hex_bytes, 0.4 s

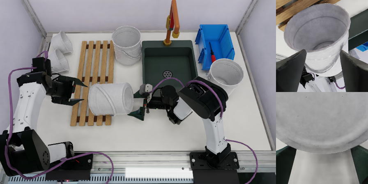R -44 883 416, -99 9 11, 11 2 99, 87. L -248 780 427, 36 87 34, 21 -43 88, 52. Camera 943, -1 88 48, 100 1 0

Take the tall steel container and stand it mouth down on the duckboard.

7F78057F57F77F28170047EF7D57C094B8536FB652
